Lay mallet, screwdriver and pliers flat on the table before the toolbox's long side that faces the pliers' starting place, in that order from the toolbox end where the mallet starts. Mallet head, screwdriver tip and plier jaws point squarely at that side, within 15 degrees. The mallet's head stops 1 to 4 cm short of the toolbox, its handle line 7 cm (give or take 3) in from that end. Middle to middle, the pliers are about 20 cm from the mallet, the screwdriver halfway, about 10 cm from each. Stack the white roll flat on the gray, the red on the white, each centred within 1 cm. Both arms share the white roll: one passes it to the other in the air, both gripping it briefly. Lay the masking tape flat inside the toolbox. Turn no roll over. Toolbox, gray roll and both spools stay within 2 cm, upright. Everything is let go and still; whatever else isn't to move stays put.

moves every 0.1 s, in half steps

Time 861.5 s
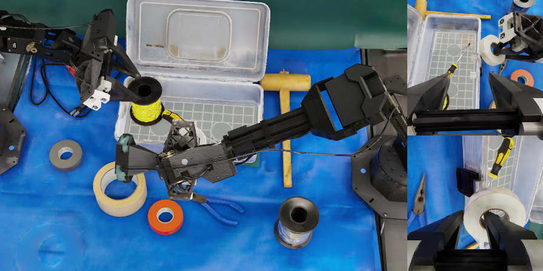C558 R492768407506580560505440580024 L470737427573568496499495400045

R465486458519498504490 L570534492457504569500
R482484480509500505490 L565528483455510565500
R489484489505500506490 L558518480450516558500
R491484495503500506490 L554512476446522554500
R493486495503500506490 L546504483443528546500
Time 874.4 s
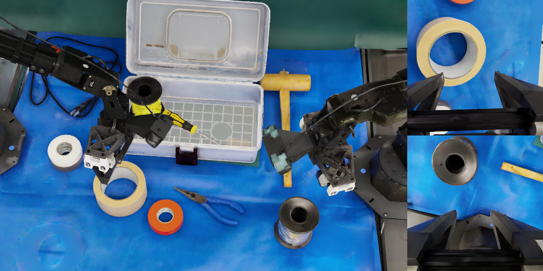C558 R556752388499600501473499596041 L456772397493594467469467411059

L615532407548540483500
L615532407552542482500
L598524425542534483500
L580514441533526484500
L553500472517512488500
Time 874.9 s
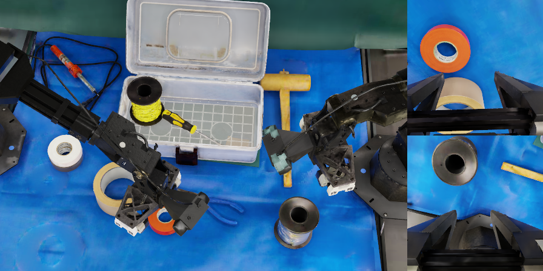C558 R556752388499600501473499596041 L474781379495600499443497418059

L533490492507502491500
L524482501501498492500
L521480504499498492500
L518478502499498490500
L519482504499496492500
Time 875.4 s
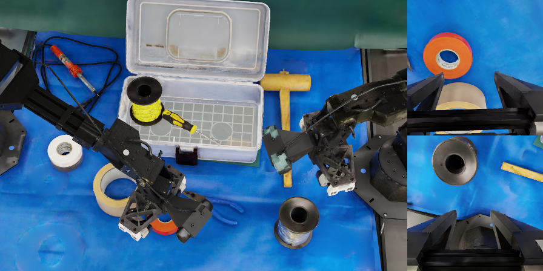C558 R556752388499600501473499596041 L475781379496600502442499419059

L514482502499496492500
L512484503499498494500
L508486503
L504490502
L502492502
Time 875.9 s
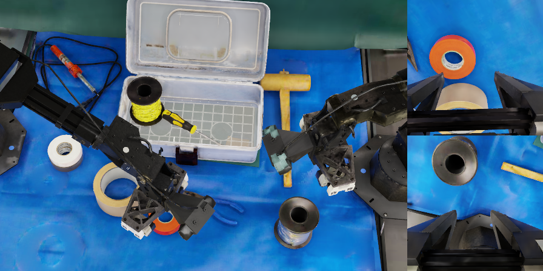C558 R556752388499600501473499596041 L477779379499600502443500418059

L502496500
hold
hold
hold
L499520506500500500483
L498536514500500500483
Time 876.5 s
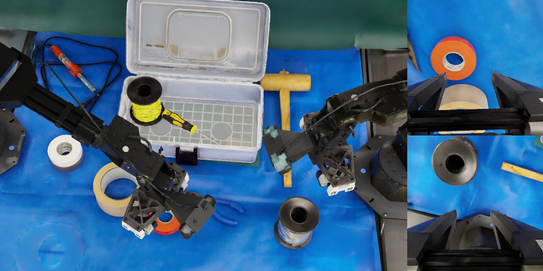C558 R556752388499600501473499596041 L478780379500600501443501418048

L494556519500500502490
L492568515
L491568507
L488562503503502506500
L491552495503502506500
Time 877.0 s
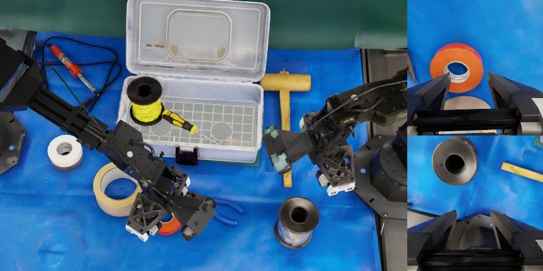C558 R556752388499600501473499596041 L479788381502600500444501417043

L493546491503502506500
L491536491503502506500
L491524493
L491518493
L491516493
L491516493
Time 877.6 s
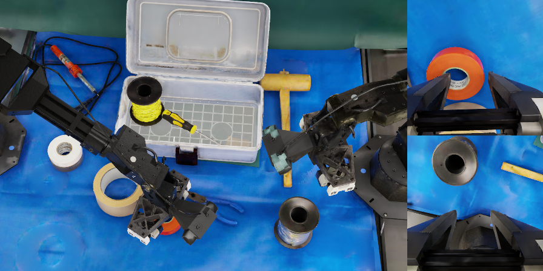C558 R556752388499600501473499596041 L479791381500600501444501417043

L491518493
L493512495
L496506498
L498506500
L498504502
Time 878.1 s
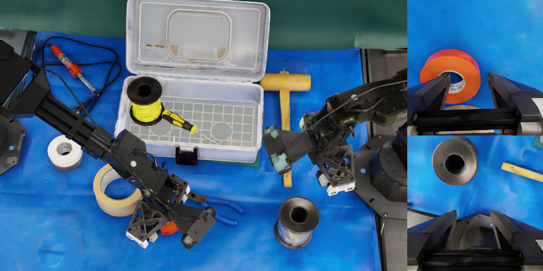C558 R556752388499600501473499596041 L478793380499600501443501418043

hold
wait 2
L498500502500500500460
L498500500500500500460
L498500500500502500472
L498500500500500500477
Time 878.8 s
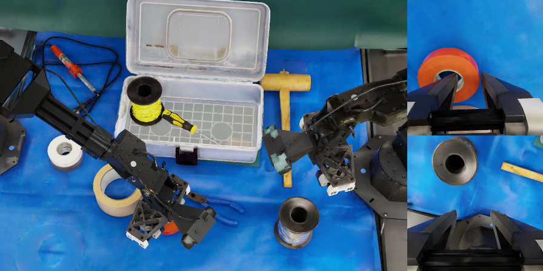C558 R556752388499600501473499596041 L478794380499600501443501418024

L498500500500500500477
L498500500500502500477
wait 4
L500488500
L500478500
L500462502
L504444498
L504410500
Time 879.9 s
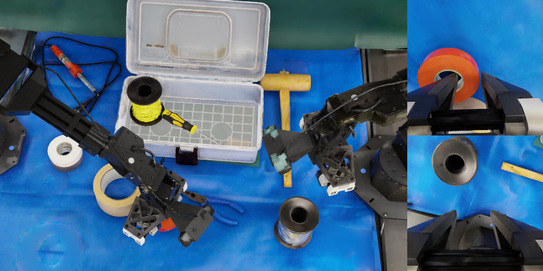C558 R556752388499600501473499596041 L476791380497600502443500418024

L504384502
L467390526497500494490
L433412550
L403446569
L394472580
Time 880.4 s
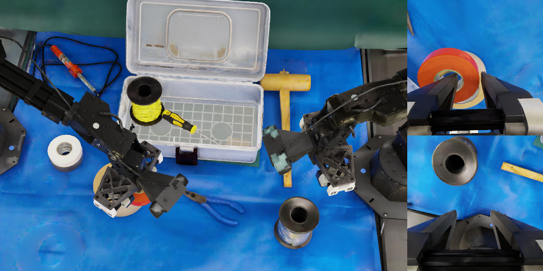C558 R556752388499600501473499596041 L465773387498600502441500419024

L390486582
L388492585
L386498583
L386500583
L390502580
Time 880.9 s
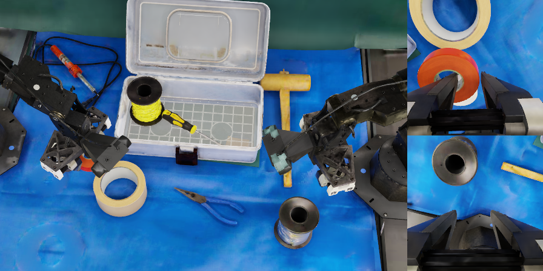C558 R556752388499600501473499596041 L436770406500600501441501419024

L396502576
L416504561
L435506545
L465508526
L485506512
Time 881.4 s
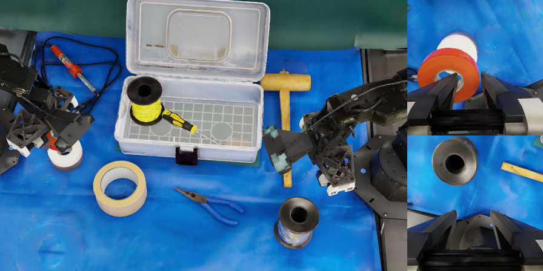C558 R556752388499600501473499596041 L421770417501600501442501419024

L496504504
L498506502
L500506502
L502504502
L502504502
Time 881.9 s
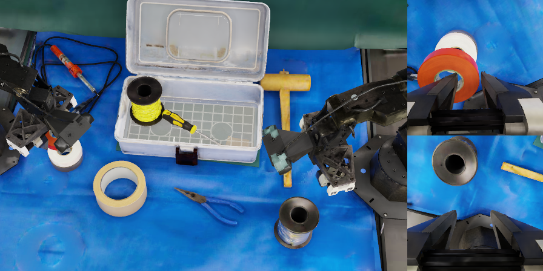C558 R556752388499600501473499596041 L421770417500600501442501418024

hold
hold
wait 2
L504498500
hold
L500524500
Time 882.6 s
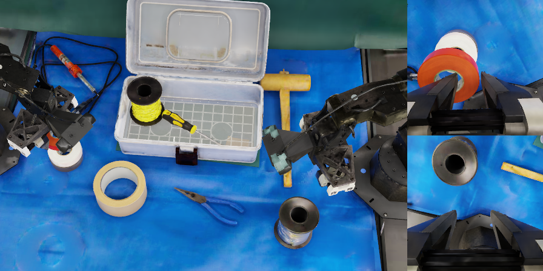C558 R556752388499600501473499596041 L421771417500600501443501418024

L498550498
L494566499
L492566499
L492552499
L490540499
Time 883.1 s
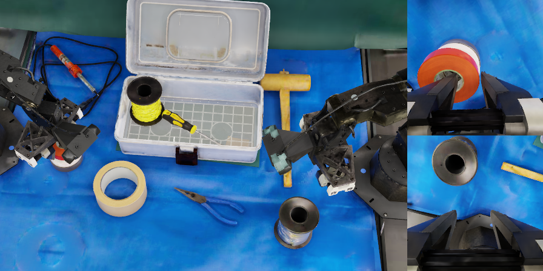C558 R556752388499600501473499596041 L422782417500600501443501418024

L490524499
L490514499
L490508499
L490506499
L488506499
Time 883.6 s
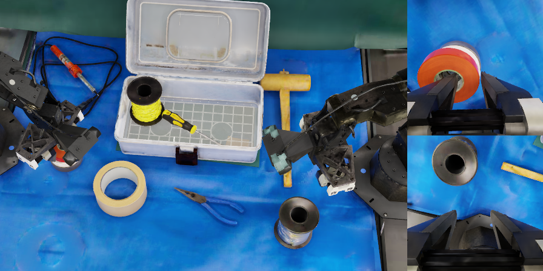C558 R556752388499600501473499596041 L422783417500600501443501418024

L490506499
L492504499
L496502498
hold
hold
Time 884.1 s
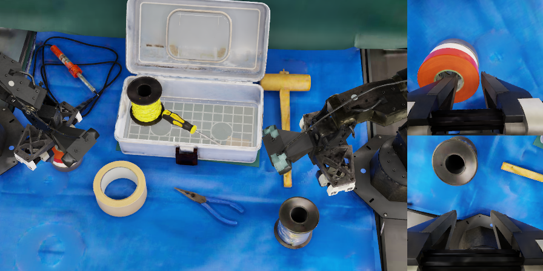C558 R556752388499600501473499596041 L421784417499600501442500418024

hold
hold
R483508514500506500490 L500500500500500500522
R465516528500512500490 L502498500500500500522
R435528553500524500494 L500500500500500500517
R413534570500532502500
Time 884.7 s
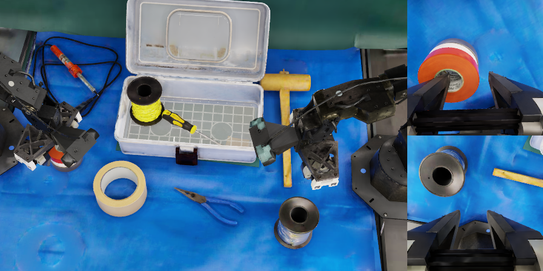C558 R549756394500600501482499598032 L420784417499600501442500418044

R398538583500538502500 L500486500
R395540586500538502500 L502472500
R391542588500538502500 L508458495
R391542588500538502500 L517446488500498498500
R391540590500538502500 L544452463500494498500
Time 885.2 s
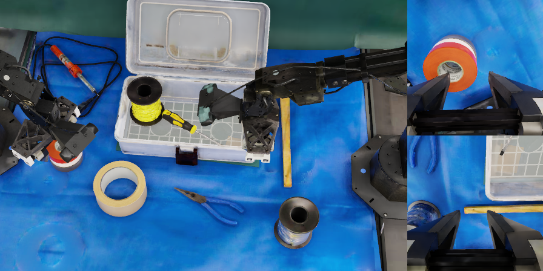C558 R526766413500600501511499599032 L422777416499600501444500417044

R389538590500540502500 L570460442
R391540590500540502500 L590474420500492500500
R391538590500540502500 L601484411500484500500
R395534588500538504500 L601490411500482498500
R401532585500536504500 L599492413500484498500
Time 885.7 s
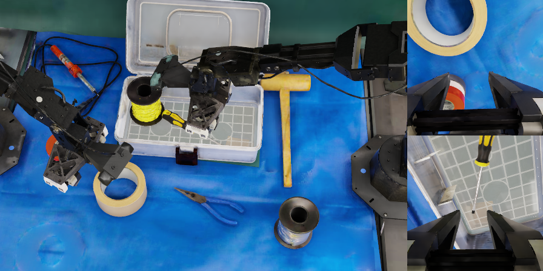C558 R502776432501600501540499592032 L440774399498600502454500411044

R423522567500528504500 L581492429500488498500
R441512551500522502500 L565494447500492498500
R465498528500514502500 L541492469
R483490514500506504500 L523490487
R493484507 L511490495
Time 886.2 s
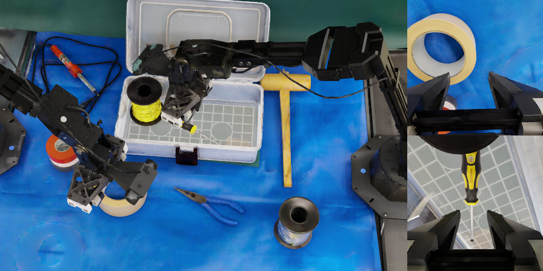C558 R494781440501600500550499586032 L450774390498600502458501409044

R494486505 L508490497
R494484505 L508490497
R494484505 L508490497
R496486504 L506492497
R498488504 L506492497
R498488504 L502496502
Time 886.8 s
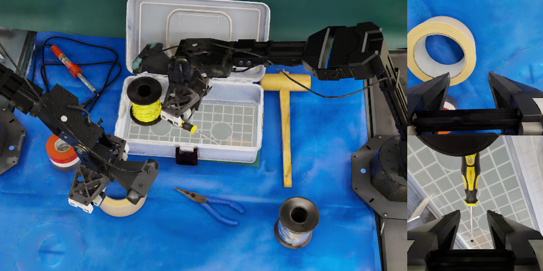C558 R493780440501600500551499586032 L450773390499600501458501409044

R498488502
R500492498
R500496500
hold
hold
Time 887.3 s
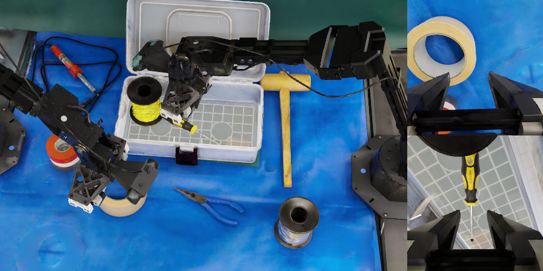C558 R493779441499600501551500586032 L450773390499600501458501409044

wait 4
R501520490 L500520498500500500496
R500540484500502500500 L500540496
R502560482 L496560498
R504570479 L492570501
R504570483499498494500 L492564501
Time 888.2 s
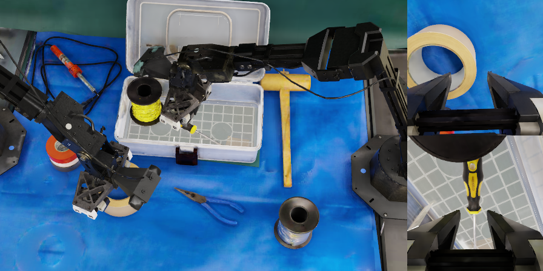C558 R492785440497600502552500585032 L452781389501600500458501409041

R505564491499498494500 L492558501
R504554498497498494500 L494548499
R502548504497500494500 L498540498
R506536499499500494500 L494528501
R504524500 L492518501
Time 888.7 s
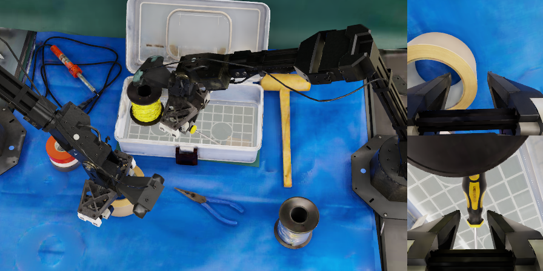C558 R491792440497600501552500585032 L453787389501600500458501409041

R504520500 L492512501
R506520497 L492512501
R506516499 L492512501
R506518499 L492510501
R504514498 L492508499
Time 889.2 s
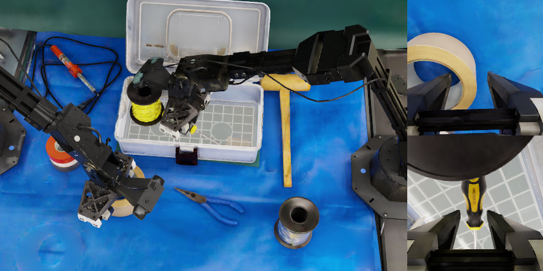C558 R492793440498600501552500585032 L453788388500600501458501409041

R504508500 L492506501
L496504502
L496504502
hold
hold
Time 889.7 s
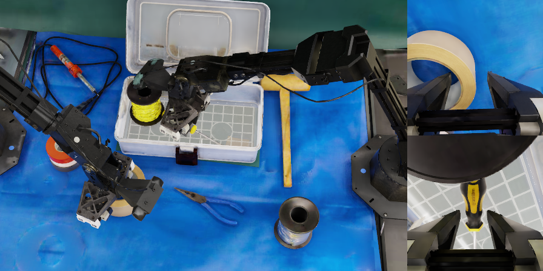C558 R492794440499600501552500585032 L452789389499600501458501409041

hold
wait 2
R500500500500498498468 L502500500500500500460
R502500500500498498468 L500498500500500500460
R500498500498500500482 L502498502500500500474
R498498500498500500482 L502498502500500500482
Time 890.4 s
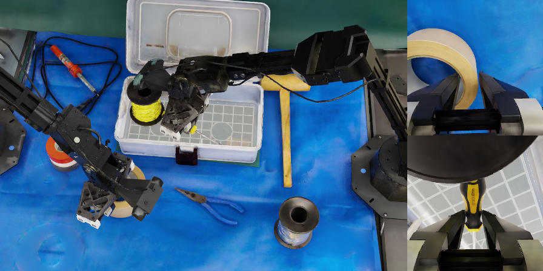C558 R492794440499600501552499585018 L452789389499600501458501409020

R498498500500500500482 L502498502500500500482
L502498500500500498482
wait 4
R502490498
R506476495
R513462491
R517446488
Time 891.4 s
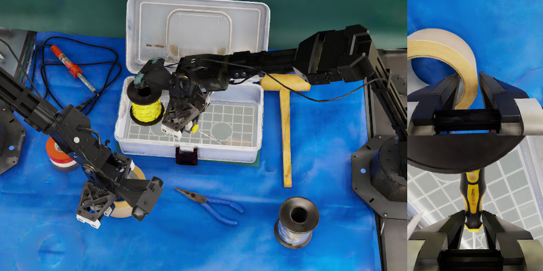C558 R493791439501600501552499585018 L452789389499600501458501409020

R527428487500490502490
R534416482500480502490
R544408481500454502490 L500488500
R554404480500434502490 L500476500
R570416476500422502490 L500460500
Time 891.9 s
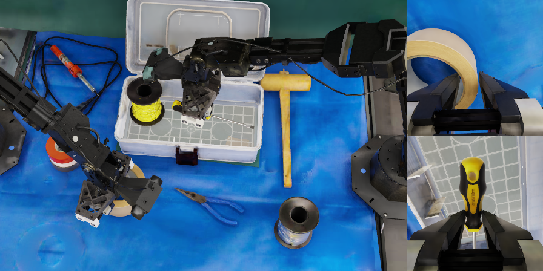C558 R502774437500600501523499597018 L451787389499600502458501409020

R582432475500420500490 L504446498
R592456474500420500490 L512414499
R596472476500420500490 L516388502498498498490
R606488474500420500490 L543384529498476498490
R616496473500420500490 L568392555498452498490
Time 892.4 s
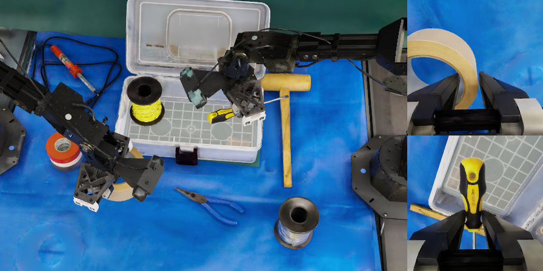C558 R522765432499600501458499591018 L454769391498600502465501406020

R624502470500420500490 L587426577498440498490
R628506474500422498490 L592452585498438498490
R618506477500422498490 L596476584500432500490
R608510478500422496490 L600484586500426500490
R602510479500424496490 L604492591500424500490
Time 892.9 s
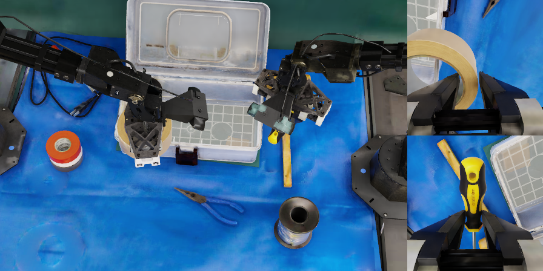C558 R546764426497600502411497545018 L474761409498600501518502402020

R600512479500426496490 L609494599500426498490
R587514483499440494490 L607498597498424498490
R571514484497454494490 L601500594500424498490
R545514491497476494490 L592508587500428498490
R526514495497492494490 L587514581500432498490
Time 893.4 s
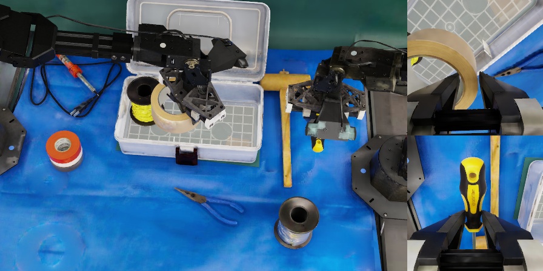C558 R560764424496600502400496508018 L496764429498600501570502429020

R514516497497500492490 L565546559500438498490
R510514497497500492490 L545576541500440498490
R510514495497500492490 L528580521500460498490
R510514497497500492490 L515570508500478498490
R508510497497500494490 L504560504500490498490
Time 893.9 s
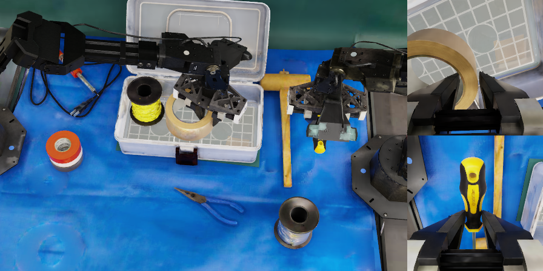C558 R561765423498600502400498508018 L503780435498600501590502457020

R506508497 L500556504
R504504498 L500544502
L500530502
L498514502
L498502502
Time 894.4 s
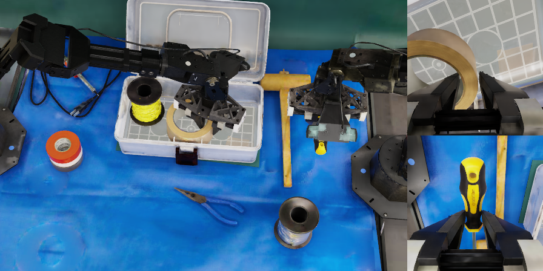C558 R561765423499600501400499508018 L503788435499600501591502458020

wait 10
L500498504
hold
L500500502500500500523
L500498502500500500523
L500498500500500500517
hold
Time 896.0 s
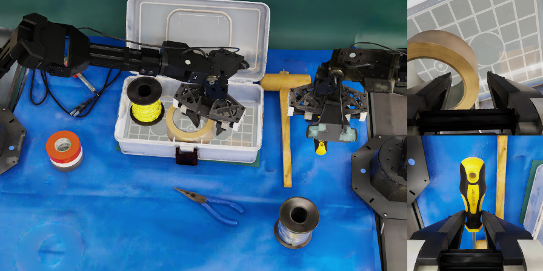C558 R562765423500600501400499508018 L503788436498600500591502458040

L502498496
L504498496
hold
L504498496
L504500496
L502486500
L502472500
L502452498
L504434498
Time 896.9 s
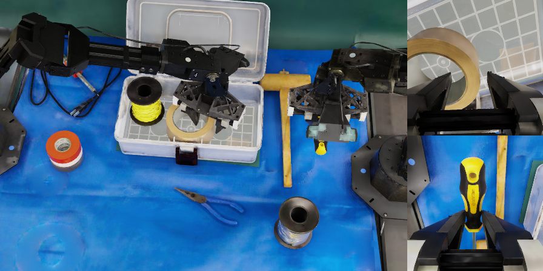C558 R562765423500600501400499508018 L502784436497600500591503458040

L506416497
L503404494
L488410467500528498500
L475422440498554502500
L461448420496574504500
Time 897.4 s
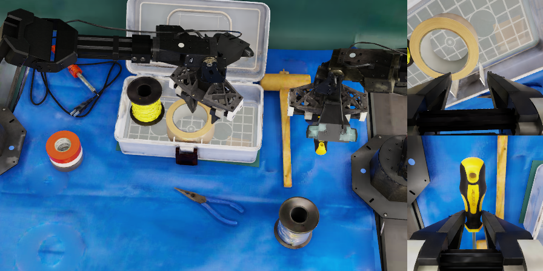C558 R562765423500600501400499508018 L500768431496600500580504441040

L451472415496578504500
L454486414497576506500
L465494415497576506500
L491498413497576508500
L513498412497576508500
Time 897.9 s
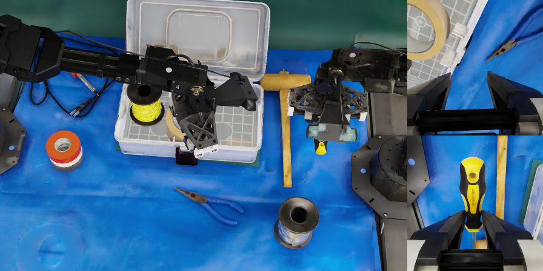C558 R562765423500600501400499508018 L494765413491600501531504405040

L531520414497576508500
L535540418497576508500
L529556432497574508500
L522562445499572506500
L516560462499556506500
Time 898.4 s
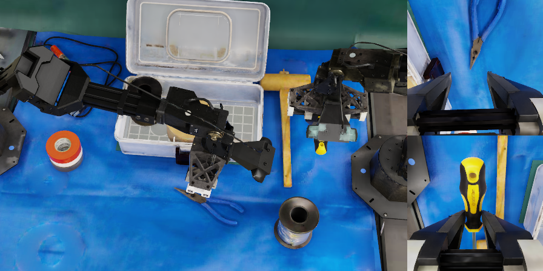C558 R562765423500600501400499508018 L499773399487599505477502403040

L511550471498544504500
L506532483498524502500
L505514491500510500500
L504504496
L501504494
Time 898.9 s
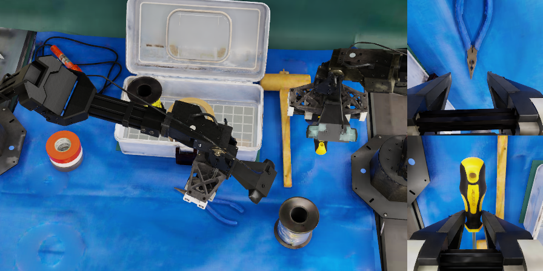C558 R562765423500600501400499508018 L501778396486599507460501408040

L502504496
L503504492
L502504496
L502500496
hold
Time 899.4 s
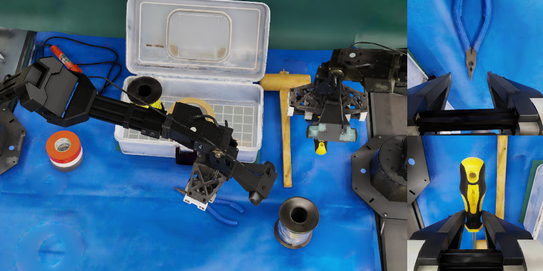C558 R562765423500600501400499508018 L501779395486599507459501409040

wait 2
L492526501500504500500
L484552502500510500500
L480568500500508500500
L482562502
L492544501
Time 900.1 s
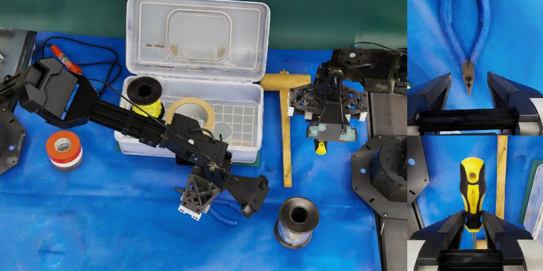C558 R562765423500600501400499508018 L499791395487599508455501411040

L500532502
L500518504
L496514504
L496506504
L494508505
L494506503
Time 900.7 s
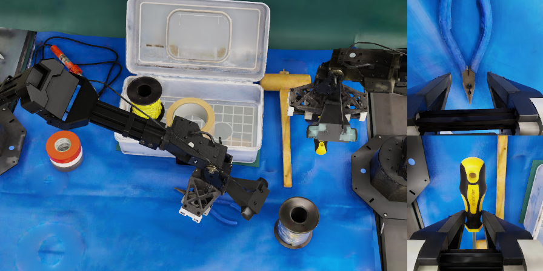C558 R562765423500600501400499508018 L499794395488599507455501411040

L494506505
L496504504
hold
hold
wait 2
L500500500500500500460
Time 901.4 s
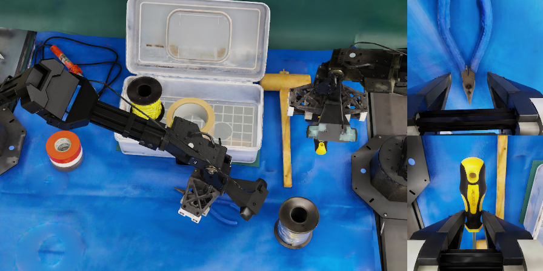C558 R562765423500600501400499508018 L499794395487599508455501411040

L500500500500500500460
L500502500500500500474
L500500498500500502485
L500500498498500500485
L500502498498500500485
hold
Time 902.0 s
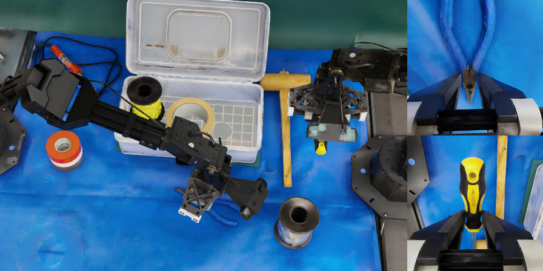C558 R562765423500600501400499508018 L499794396487599508455501411016

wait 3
L500490498
L500478500
L494470499500508500490
L488466497500518498490
L461462494500534496490
L440458488499548494490
